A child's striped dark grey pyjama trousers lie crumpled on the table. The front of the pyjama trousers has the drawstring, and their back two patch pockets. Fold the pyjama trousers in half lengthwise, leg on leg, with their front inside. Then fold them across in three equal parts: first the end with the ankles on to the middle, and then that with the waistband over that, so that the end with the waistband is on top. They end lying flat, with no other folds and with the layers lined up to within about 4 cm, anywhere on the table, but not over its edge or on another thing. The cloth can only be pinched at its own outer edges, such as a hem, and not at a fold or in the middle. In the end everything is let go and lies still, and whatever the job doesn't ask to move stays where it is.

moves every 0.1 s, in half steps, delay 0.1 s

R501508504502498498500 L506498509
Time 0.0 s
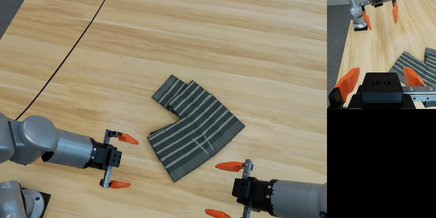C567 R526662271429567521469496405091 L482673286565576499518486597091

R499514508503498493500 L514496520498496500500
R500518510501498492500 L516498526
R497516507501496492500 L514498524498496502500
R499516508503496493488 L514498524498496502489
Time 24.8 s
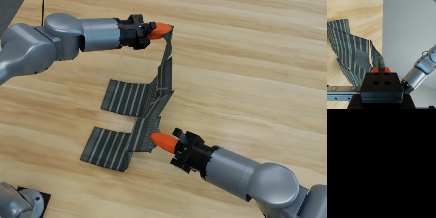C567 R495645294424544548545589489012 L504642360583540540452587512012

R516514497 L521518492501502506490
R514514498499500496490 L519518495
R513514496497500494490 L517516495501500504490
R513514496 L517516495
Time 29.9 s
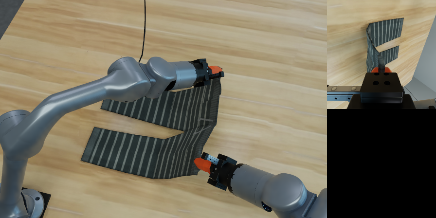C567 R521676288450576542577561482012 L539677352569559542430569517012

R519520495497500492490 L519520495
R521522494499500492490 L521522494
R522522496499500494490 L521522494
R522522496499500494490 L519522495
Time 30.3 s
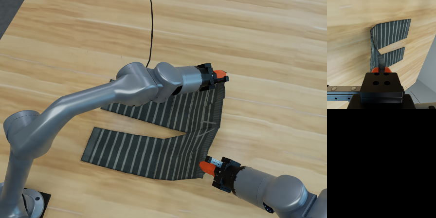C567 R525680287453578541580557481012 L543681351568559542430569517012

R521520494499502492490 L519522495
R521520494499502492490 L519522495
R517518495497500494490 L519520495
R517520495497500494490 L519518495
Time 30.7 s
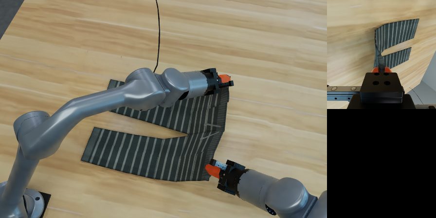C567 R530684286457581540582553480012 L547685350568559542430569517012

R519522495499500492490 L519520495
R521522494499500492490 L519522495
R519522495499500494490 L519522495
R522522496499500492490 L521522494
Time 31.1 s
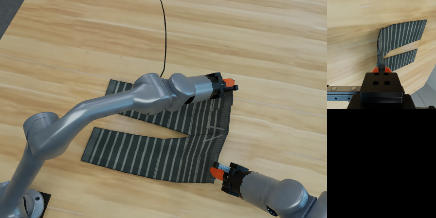C567 R533689285461583539585549480012 L551689349568559542430569517012

R522522496497500492490 L521520494
R521522494497500492490 L521522494
R519522495499500494490 L518518497
R517520495499500494490 L517520495
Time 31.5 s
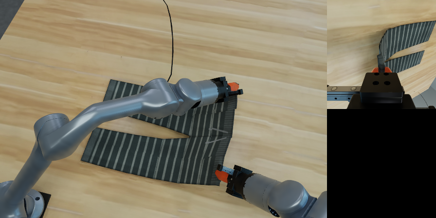C567 R537693284465586538587545479012 L555693348568559542430569517012

R520520497499502492490 L520520497
R522522496499502492490 L521522494
R521524494497500492490 L519520495
R521522494497500492490 L519520495
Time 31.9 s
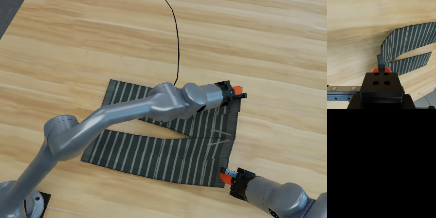C567 R541697283470587538589540479012 L559697347568559542430569517012

R521522494497500492490 L521522494
R521524494499500492490 L521522494
R518522497499500494490 L519520495
R517520495499500494490 L518518497
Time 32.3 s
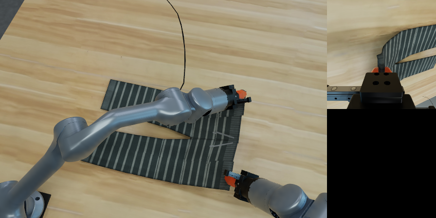C567 R545701282474589536591536478012 L563702346568559542430569517012

R520522497499500492490 L517520495
R520524497497500492490 L519522495
R519524495497500492490 L519522495
R519524495499500492490 L519522495
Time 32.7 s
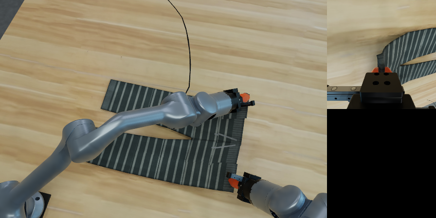C567 R549705282478591535593531478012 L566706345568559542430569517012

R519524495499500492490 L519522495
R519524495497500492490 L521522494
R520520497499502494490 L518520497
R520520497499502494490 L515522495
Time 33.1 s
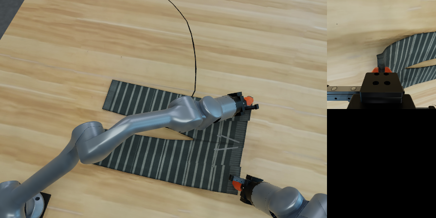C567 R553710281482592534594526478012 L570710345569559542430569517012

R517522495497500492490 L517522495
R517524495497500492490 L519522495
R519526495499500492490 L517524495500500502490
R521526494499500492490 L517526495
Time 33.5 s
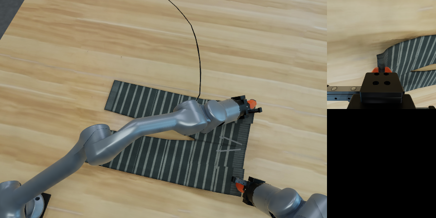C567 R556714280487593533595521477012 L574714344568559543430569517012

R519524495499500492490 L519524495
R520524497499500492490 L517524495
R517522495497500494490 L515522495
R515520495497500494490 L511522496
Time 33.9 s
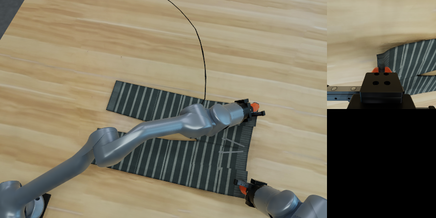C567 R560719279491594532596517477012 L577718343568559543429569517012

R512520498499500494490 L510520496501500504490
R510520498499500494490 L510518498
R510518496497500494490 L511516496
R510514496 L508518497
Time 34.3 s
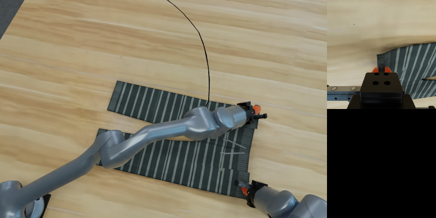C567 R562723279495595531596513477012 L580722343567560543428568517012

R508514497499500496490 L506514497500500502490
R508514497 L506512499
R506512497499500496490 L506510499500500502490
R506510499 L504512497
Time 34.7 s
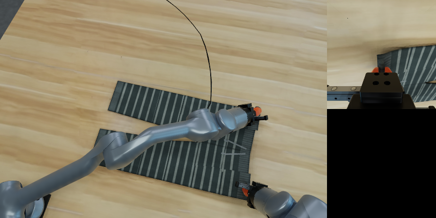C567 R564725278497595531597511477012 L581725342567561543428567517012

R506510499499500496490 L506510497
R506510497 L506510497500500502490
R506510497497500496490 L504508499
R506510497 L506508497
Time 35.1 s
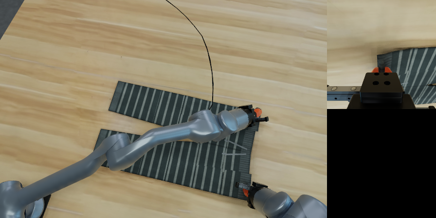C567 R565727278499595531597509477012 L582727342566561543427566517012

R506508499 L504510499
R506508499499500496490 L504510497500500502490
R506510497 L504510499
R506510497 L506508497
